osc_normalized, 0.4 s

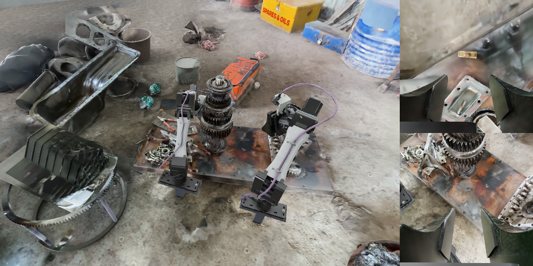R 182 -137 446, 58 68 -46, 76 -65 0, 41. L 544 303 67, 44 -18 -88, -34 -94 2, 66. Camera -552 -68 1095, 67 21 -72, 31 -95 1

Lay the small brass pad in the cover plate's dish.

[0.000, 0.000, 0.000, 0.000, 0.000, 0.000, 0.04, 0.026, -0.016, -0.065, -0.009, -0.020, -0.073, -0.53]
